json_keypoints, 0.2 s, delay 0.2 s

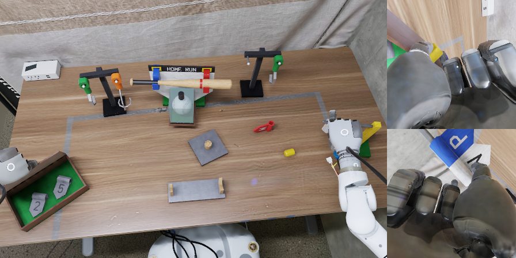R 539 -464 154, 56 -47 -68, -70 16 -69, 38, tips -52 -136 240, -48 -183 240, -21 -138 141, 0 -139 138, 20 -145 131. L 503 552 178, 51 41 -76, 64 -77 2, 16, tips -49 148 233, -48 174 234, -21 140 139, 0 142 135, 20 148 127. Camera 115 69 1030, 47 -6 -88, -13 -99 0
{"right": {"points": [471.0, -407.9, 235.6, 559.1, -468.9, 174.2, 518.4, -459.3, 133.8], "thumb": [-52.1, -135.8, 240.2], "index": [-48.0, -183.1, 240.2], "middle": [-20.6, -137.7, 140.9], "ring": [0.3, -139.1, 137.9], "little": [20.0, -145.0, 130.7]}, "left": {"points": [441.4, 503.2, 268.6, 514.3, 538.1, 178.1, 491.1, 565.9, 177.4], "thumb": [-49.0, 148.4, 232.6], "index": [-48.3, 174.1, 233.7], "middle": [-20.5, 139.9, 139.5], "ring": [0.3, 141.7, 135.5], "little": [19.5, 147.8, 127.1]}}

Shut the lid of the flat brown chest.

{"right": {"points": [459.5, -365.4, 244.2, 553.9, -406.8, 175.5, 514.5, -382.9, 134.6], "thumb": [-52.0, -136.1, 240.1], "index": [-47.9, -182.8, 240.1]}, "left": {"points": [414.2, 489.0, 253.3, 489.2, 531.6, 169.3, 476.6, 547.1, 168.3], "thumb": [-49.0, 148.5, 232.6], "index": [-48.2, 173.8, 233.6], "middle": [-20.6, 140.0, 139.4]}}
